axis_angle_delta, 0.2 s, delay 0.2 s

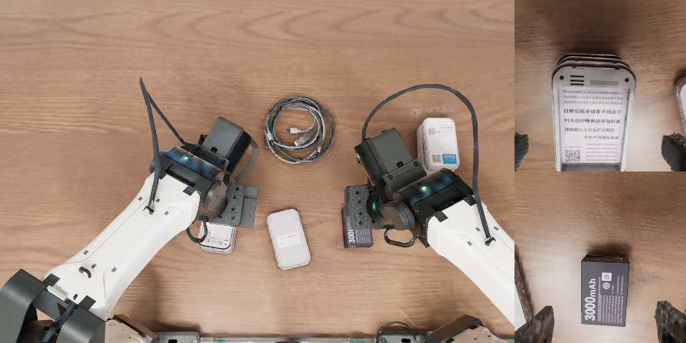R 233 -134 100, 22 10 -97, 9 -99 -8, 63. L 234 119 89, 10 -6 -99, -14 -99 4, 79. Camera 26 38 890, 33 2 -95, 0 -100 -2

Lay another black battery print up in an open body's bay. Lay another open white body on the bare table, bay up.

right position: -1.9 1.0 -3.5; rotation: -0.21 0.10 -0.97 4.3; gripper: 6.3
left position: 0.0 0.0 0.0; rotation: -0.92 0.25 0.30 0.1; gripper: 8.0
